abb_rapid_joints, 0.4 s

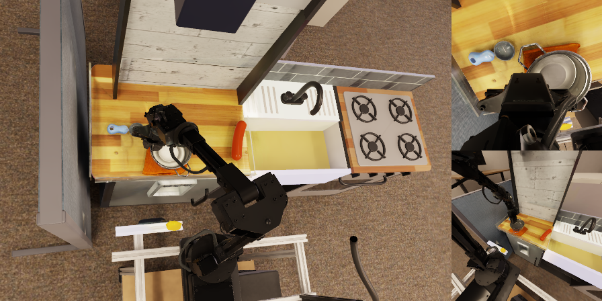R joints 22 8 30 0 52 39, 263 108 60, -1 0 -100, -29 -96 0, 9. Camera 2 247 850, 27 -36 -89, -11 -93 34
MoveAbsJ [22.4,8.2,29.7,-0.2,52.3,39.0], vmax, fine, tool0;
g_MoveTo 9.3;

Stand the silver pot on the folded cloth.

MoveAbsJ [22.3,11.1,30.5,-0.8,48.8,39.1], vmax, fine, tool0;
g_MoveTo 0.0;
